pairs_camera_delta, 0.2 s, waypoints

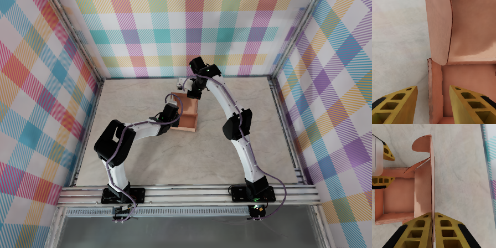R 20 -155 1008, -36 25 90, 14 -94 31, 1. L -78 -40 1063, 12 -24 96, 99 14 -8, 41. Camera 963, -1 -50 -86

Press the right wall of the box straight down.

R: position x=+0 y=-1 z=+0 rotation rx=+0.0 ry=+0.1 rz=-0.1 grip=-1 | L: position x=-1 y=+1 z=+4 rotation rx=-0.5 ry=-0.3 rz=-0.5 grip=+1
